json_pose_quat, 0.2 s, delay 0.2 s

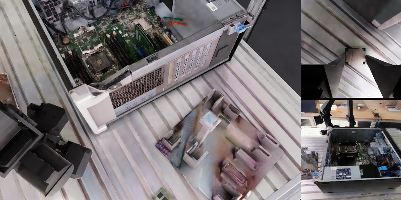R 213 -125 15, 8 19 -98, 91 -42 -1, 50. Camera 411 -284 554, 3 45 -89, 100 -7 0
{"arm": {"position": [0.213, -0.125, 0.015], "rotation": [0.062, -0.838, -0.535, -0.085], "gripper": 0.050}}

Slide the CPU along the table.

{"arm": {"position": [0.214, -0.125, 0.022], "rotation": [0.062, -0.839, -0.535, -0.084], "gripper": 0.045}}
